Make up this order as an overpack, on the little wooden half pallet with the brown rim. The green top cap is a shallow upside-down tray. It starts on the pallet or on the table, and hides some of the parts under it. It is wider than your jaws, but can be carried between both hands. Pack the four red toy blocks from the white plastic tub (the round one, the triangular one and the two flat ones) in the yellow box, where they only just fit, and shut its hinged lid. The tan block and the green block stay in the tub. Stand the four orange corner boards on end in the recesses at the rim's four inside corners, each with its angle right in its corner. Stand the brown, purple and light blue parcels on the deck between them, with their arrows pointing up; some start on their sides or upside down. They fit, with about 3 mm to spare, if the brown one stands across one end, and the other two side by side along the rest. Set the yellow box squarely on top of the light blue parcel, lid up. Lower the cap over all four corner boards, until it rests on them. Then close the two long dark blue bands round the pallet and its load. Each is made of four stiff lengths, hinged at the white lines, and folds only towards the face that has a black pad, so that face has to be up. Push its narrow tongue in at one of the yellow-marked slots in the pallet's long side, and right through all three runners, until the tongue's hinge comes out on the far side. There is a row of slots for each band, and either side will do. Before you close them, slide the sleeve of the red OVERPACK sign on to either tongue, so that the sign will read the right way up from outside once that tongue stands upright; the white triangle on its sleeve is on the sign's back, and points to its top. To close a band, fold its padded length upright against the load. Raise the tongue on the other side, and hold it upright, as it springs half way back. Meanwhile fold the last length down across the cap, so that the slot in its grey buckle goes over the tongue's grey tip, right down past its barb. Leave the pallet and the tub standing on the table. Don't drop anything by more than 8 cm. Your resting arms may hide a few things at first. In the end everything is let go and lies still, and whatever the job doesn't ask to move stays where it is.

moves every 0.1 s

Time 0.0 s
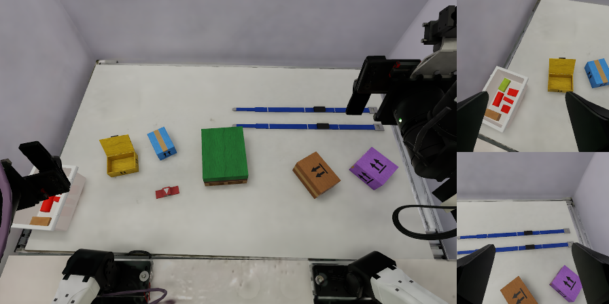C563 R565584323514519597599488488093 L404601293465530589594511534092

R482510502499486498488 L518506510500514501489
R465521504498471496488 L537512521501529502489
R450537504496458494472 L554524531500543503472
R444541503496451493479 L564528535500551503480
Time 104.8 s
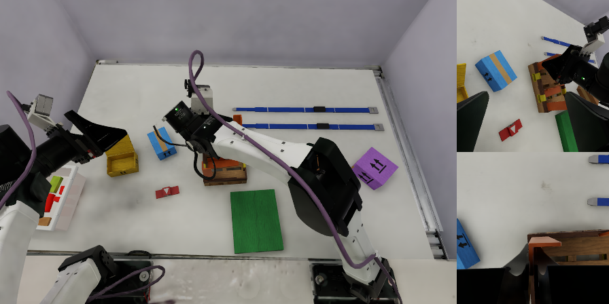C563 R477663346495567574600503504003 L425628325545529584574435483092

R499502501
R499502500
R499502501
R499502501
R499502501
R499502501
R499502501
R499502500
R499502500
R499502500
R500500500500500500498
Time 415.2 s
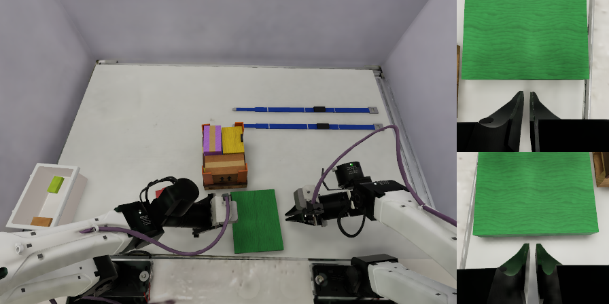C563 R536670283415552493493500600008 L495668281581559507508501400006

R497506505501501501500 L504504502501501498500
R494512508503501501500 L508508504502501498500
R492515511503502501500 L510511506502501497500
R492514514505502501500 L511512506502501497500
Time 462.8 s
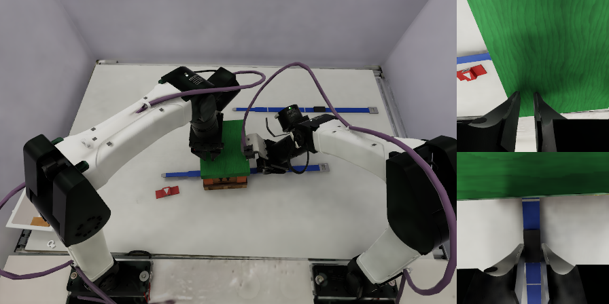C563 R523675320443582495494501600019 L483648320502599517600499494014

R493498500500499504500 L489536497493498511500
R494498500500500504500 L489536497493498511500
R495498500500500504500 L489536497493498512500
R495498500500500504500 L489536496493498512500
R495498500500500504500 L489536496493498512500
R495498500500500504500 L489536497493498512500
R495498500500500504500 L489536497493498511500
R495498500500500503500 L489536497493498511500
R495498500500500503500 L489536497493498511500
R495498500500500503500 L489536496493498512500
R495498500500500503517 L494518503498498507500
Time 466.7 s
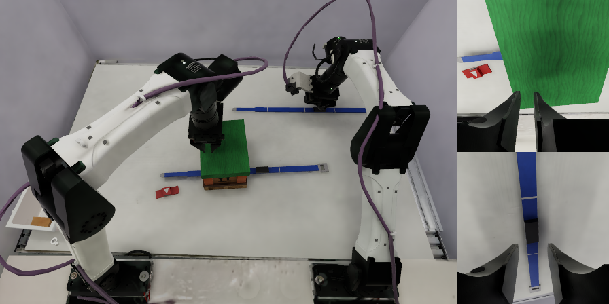C563 R575668378488598516503484599035 L483641323500598521600501496014

R513499498499500494500
R509499497499500496500
R505499498
R501500498
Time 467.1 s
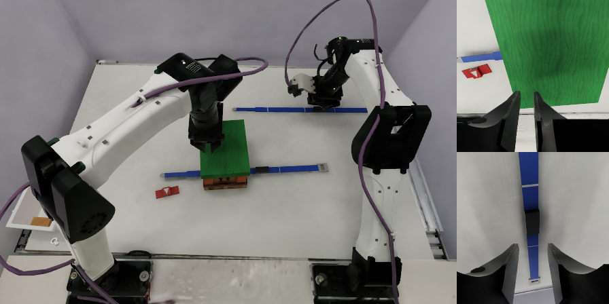C563 R578668378492598516502485599035 L483641323500598521600501496014

hold
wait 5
R499508502
R500514503
R500519505
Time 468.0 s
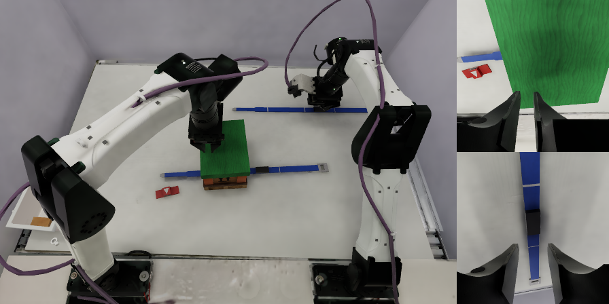C563 R579669378492599515502485599035 L483641323500598521600501496014

R500521506
R500519506
R499521504
R498522502
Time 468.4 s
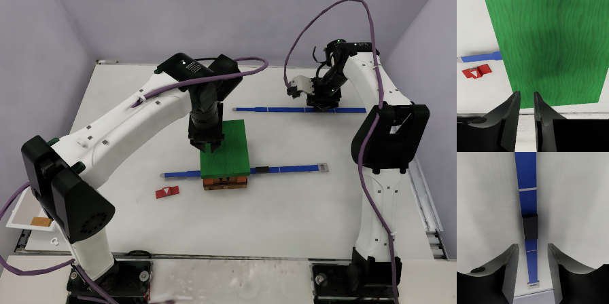C563 R579671379492598516502484599035 L483641323500598521600501496014

R497522502
R495522503
R495519503
R496519501
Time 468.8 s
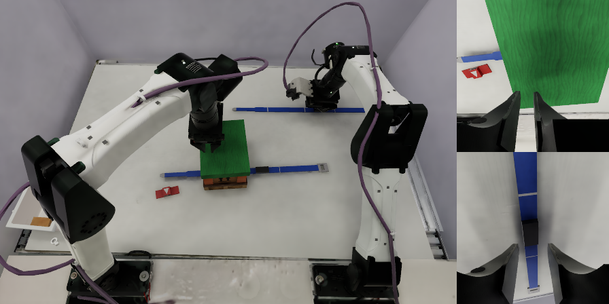C563 R579674379492598517502484599035 L483641323500598521600501496014

R497518500498499500500
R497516500
R496514501
R497512501
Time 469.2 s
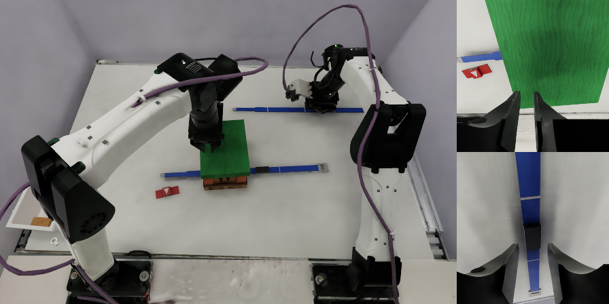C563 R579675379492598516502485599035 L483641323500598521600501496014

R497511501
R497510501
R497510501
R498510501
R498507501
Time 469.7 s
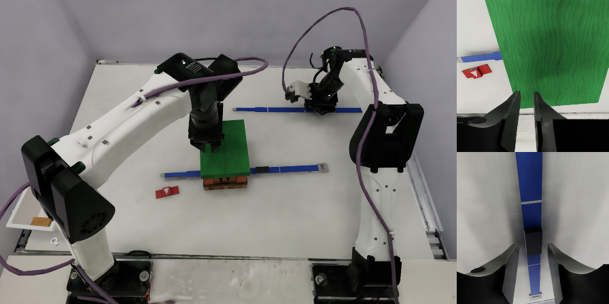C563 R579678379492599515502485599035 L483641323500598521600501496014

R498503501
hold
R498498501
R499498501
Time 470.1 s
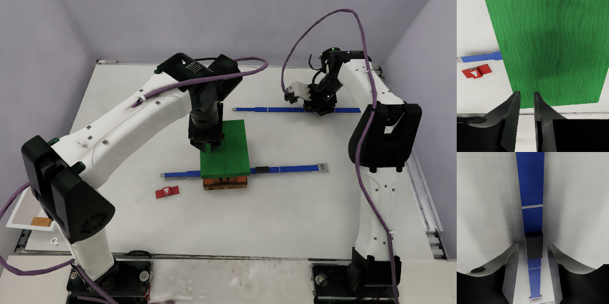C563 R578678379492599514501486599035 L483641323500598521600501496014

hold
hold
hold
hold
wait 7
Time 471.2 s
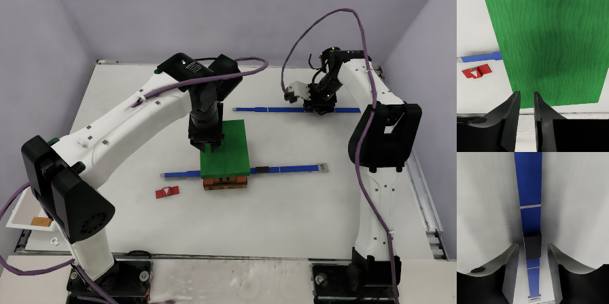C563 R578678380492599515501485599035 L483641323500598521600501496014

hold
hold
R500500499500500501474 L502488497501511504500
R500500499500500501474 L503477494502522509500
R500495494499500500481 L518476497509535511500
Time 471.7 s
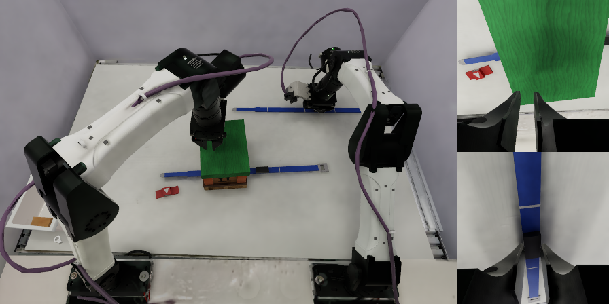C563 R578678380492599515501485599019 L485637323502597524599502487014

R499489489497500500491 L529483499514544513500
R501471485497500500491 L531495496515548517500
R504454481498501500491 L530500497515549518500
R513453463493501500490 L528500499514549519500
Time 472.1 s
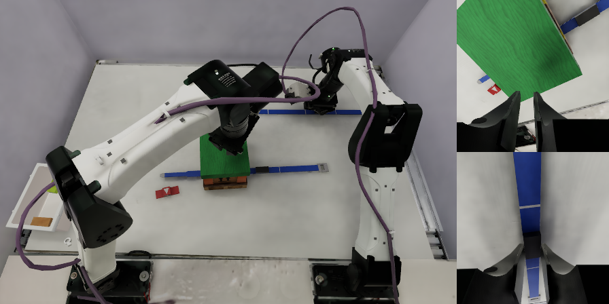C563 R578676376492599510501490599019 L496635319504594533582516445014

R520455449490501499490 L528497500514548519500
R527461442490502500490 L528495500514548520500
R534471440491503500490 L529496498513549520500
R536486449497504500490 L524497495510549524500
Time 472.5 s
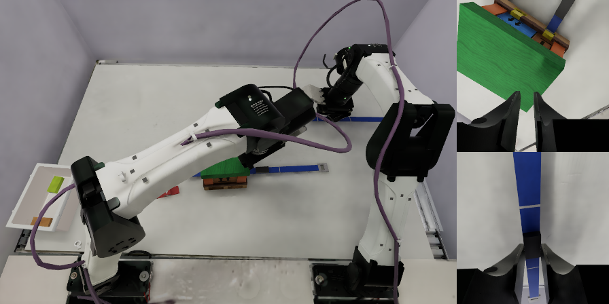C563 R585668361493600500503500600019 L506635314506592540544533417014

R535495458503503500490 L520497493507549526500
R527499465506502499490 L523497495508548526500
R521500472507501499490 L524498494508548526500
R512499479507500499490 L532511496510547523500
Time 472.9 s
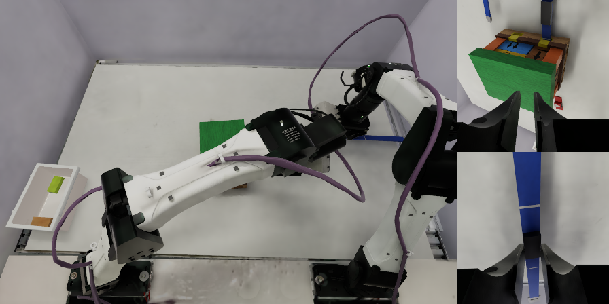C563 R592670346492600498506502600019 L516635311508590542495543410014

R506501481506500499490 L539524498511545519500
R498503482505498500490 L532544500510533512500
R492503482505497500490 L525560502508522506500
R492505479503497500490 L512574503505511504500
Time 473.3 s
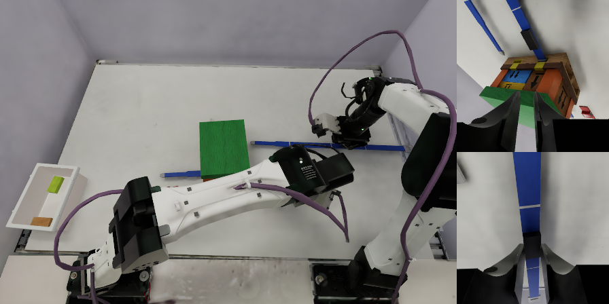C563 R592673339493600499505501600019 L523651306507590543460542419014

R492508477501498500490 L507572504505506501500
R494505484 L504553504504503500500
R496501491 L499541503503502502500
R498496498 L500523503503502502500
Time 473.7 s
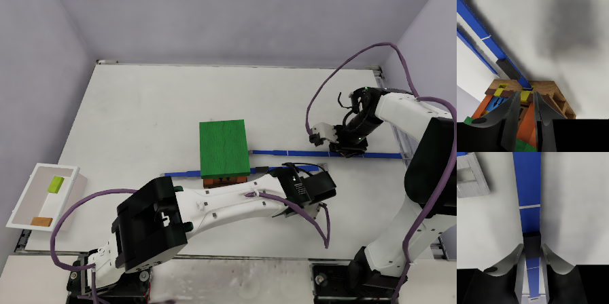C563 R590676335492600498504503600019 L523667307507590543457542420014

R499494499 L499512502503501502500
R499494497 L497507502503501502500
R499494496 L496506501502501502500
R499494497 L495506500502501503500
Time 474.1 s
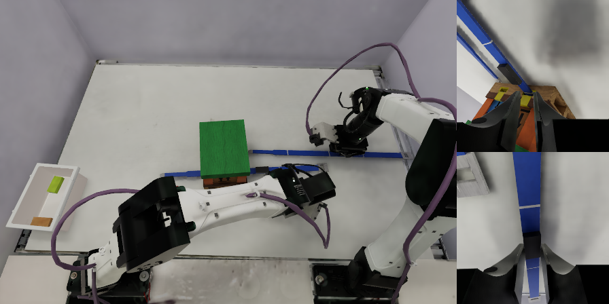C563 R590676334493600499504501600019 L524668307509589544457543421014

R499496498 L494506500502501503500
L494505500501500503500
R499501498 L497503500
R499502499
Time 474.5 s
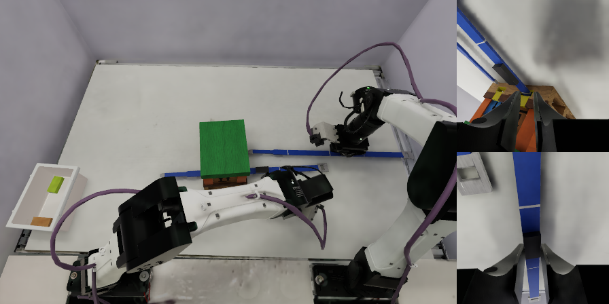C563 R590675334493600500503500600019 L523669307507589545456543421014

hold
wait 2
R498501503502500501490
R495500505504500502490
R494500506505500502490
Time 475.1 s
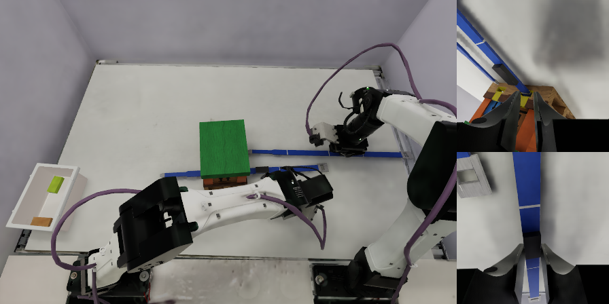C563 R590675334492600501503499600019 L522670307506589545455543421014

R494498506507500501490
R495496507508500501490
R496495508509500500490
R496495509510499500490
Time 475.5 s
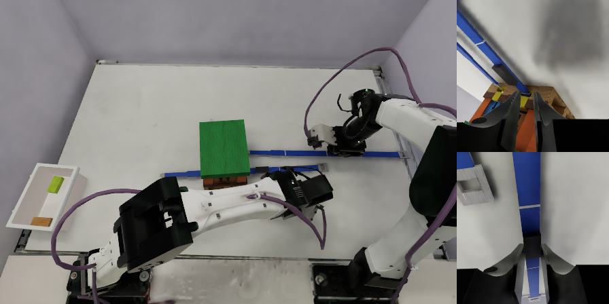C563 R588675334492599506502494600019 L522670307506589545455543421014

R496497507509499500490
R496497505508499500490
R497497505506500500490
R498497506505500500490
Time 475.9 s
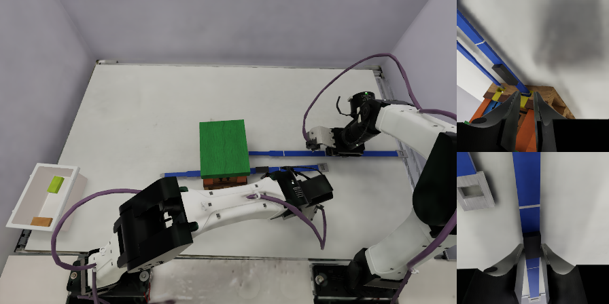C563 R587675334492599511501489599019 L522670307506589545455543421014

R499497506503500500490
R500498505
R500498504
R500498504
R500498504
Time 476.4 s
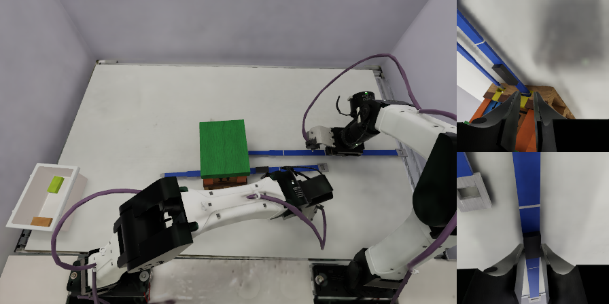C563 R587675335492599512500488599019 L522670307506589545455543421014

R500498503
R500498503
R500498502
R500498502
R500498502
R500498502
R500498502
R500498502
R500498502
R500498502
R500498502
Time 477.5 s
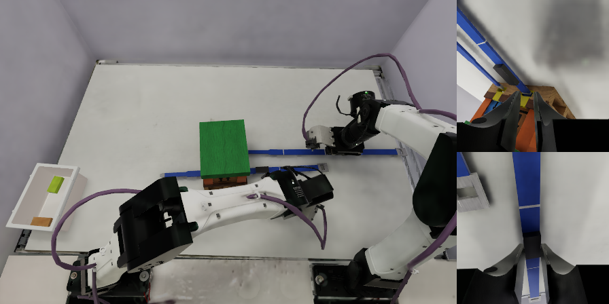C563 R587675336492599513500487599019 L523670307506589545456543421014

hold
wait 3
R497500499
R494500500500501500490
R494500500
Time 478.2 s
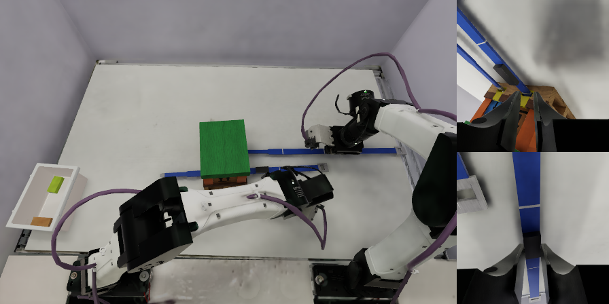C563 R586674336492599513500487599019 L523670307506589545456543421014

R494500500
R494500500
R494500500
R496500500
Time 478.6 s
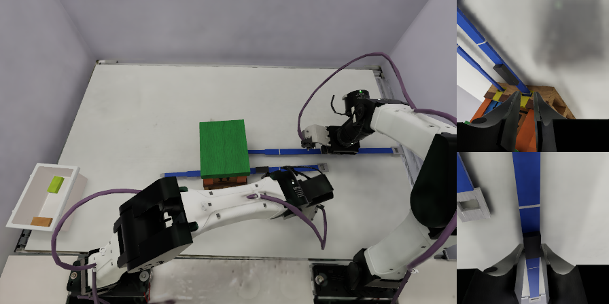C563 R583674336491599513499487599019 L523670307506589545456543421014

hold
hold
R502500500
R502500500
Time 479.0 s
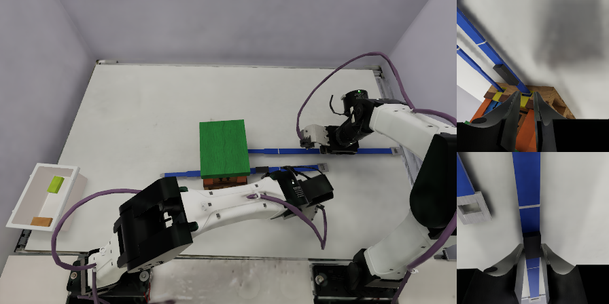C563 R583674336491599513500487599019 L523670307506589545456543421014

R502500500
hold
hold
hold
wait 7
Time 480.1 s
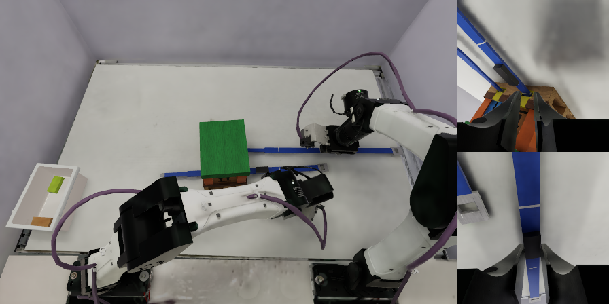C563 R583674337492599514501486599019 L523670307506589545456543421014

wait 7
L491478500499497502500
L482455501498494503500
L479431500498492503500
L476417498498491501500
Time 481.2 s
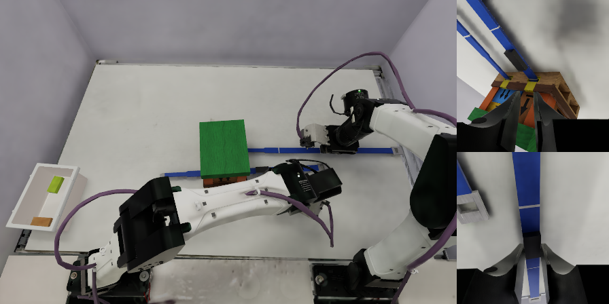C563 R583674337492599514501486599019 L523659307505589544457542420014

L473417500496481495500
L469423502494472489500
L463444507492460482500
L459467510491453478500
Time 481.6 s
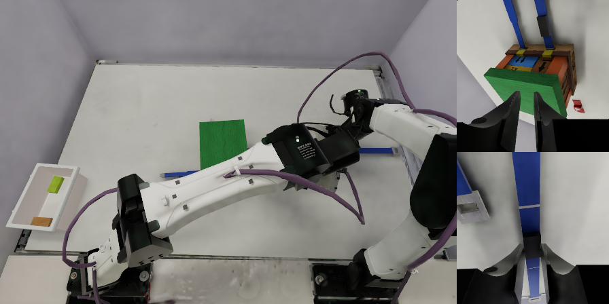C563 R583674336492599514501486599019 L520636310509590543483544412014

L459491514490449477500
L465496518493447474500
L466494519495446473500
L468492521496446472500
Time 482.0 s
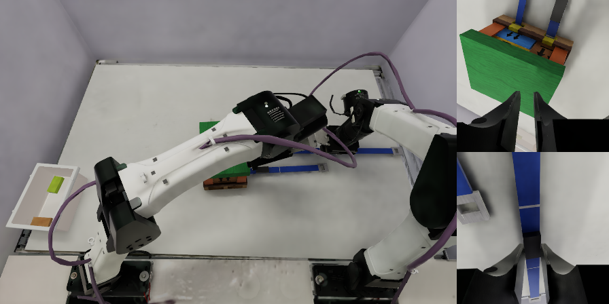C563 R583674336492599514501486599019 L508637317505592539534535413014

L469491521497446472500
L469490522497446472500
L469491522497446473500
L469491522497446473500
